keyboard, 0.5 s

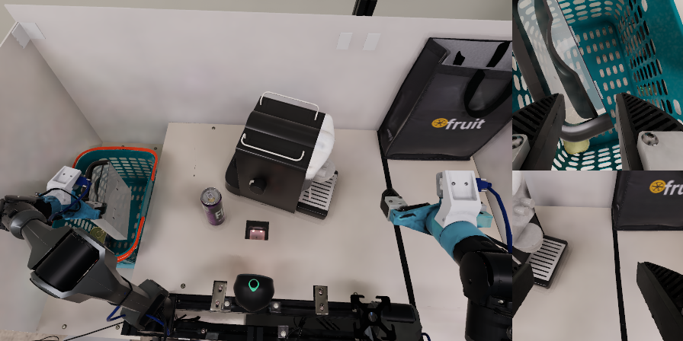R 333 579 283, 6 62 78, 100 -5 -4, 93. L -455 819 370, 15 87 48, 95 0 -31, 43. Camera 1072, 1 86 51, 100 -1 0

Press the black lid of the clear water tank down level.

L> d7 f10 s3 x1
